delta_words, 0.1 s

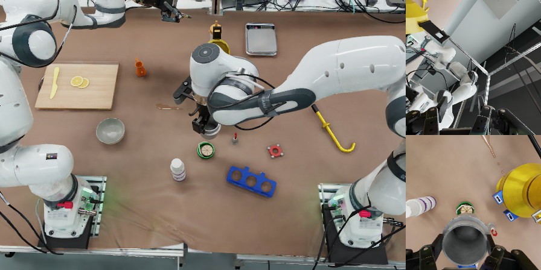R 16 940 503, 2 100 -3, 57 1 82, 70. L -44 707 805, 82 -15 -55, 29 -72 63, 52. Camera 1158, -1 90 44, 100 1 0

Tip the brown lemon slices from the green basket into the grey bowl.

R right 40 up 29 away 9 tipaway 1 close 40 L left 26 down 17 near 35 ccw 2 tipleft 6
